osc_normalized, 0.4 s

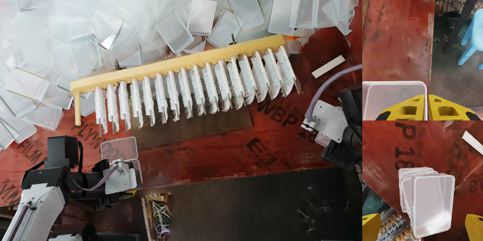R 247 -235 137, 41 1 -91, 81 -45 36, 79. L 147 219 40, 16 -65 -74, -98 -22 -2, 2. Camera -4 -4 933, 32 12 -94, 4 -99 -12

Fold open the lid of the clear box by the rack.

[0.002, -0.006, -0.001, -0.003, 0.002, -0.003, -0.66, 0.004, 0.001, -0.001, 0.000, 0.000, 0.000, 1.00]
